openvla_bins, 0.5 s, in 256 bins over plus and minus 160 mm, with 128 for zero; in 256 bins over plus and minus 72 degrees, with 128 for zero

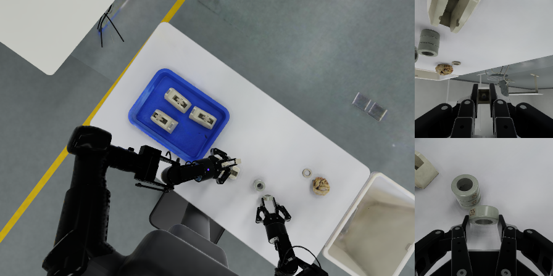R 257 265 947, -4 -68 73, 100 -6 0, 44. L 97 92 852, 81 -13 58, -18 -98 4, 17. Camera 1003, 0 -3 -100

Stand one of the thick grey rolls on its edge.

128 129 138 128 128 128 0 128 128 128 128 128 128 32
